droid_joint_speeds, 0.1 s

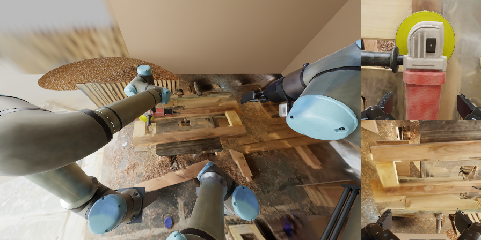R joints 45 -126 110 -96 -71 -41, 377 -343 436, 48 -1 -88, -1 100 -2, 88. L joints 66 -69 95 -116 -90 61, 601 160 139, 0 1 -100, 99 11 0, 88. Camera 72 5 768, 54 -5 -84, -6 -100 3

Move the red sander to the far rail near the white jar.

[0.00, 0.00, 0.00, 0.00, 0.00, 0.00, 0.00, 0.00, -0.16, -0.34, 0.49, 0.00, 0.00, 0.00]
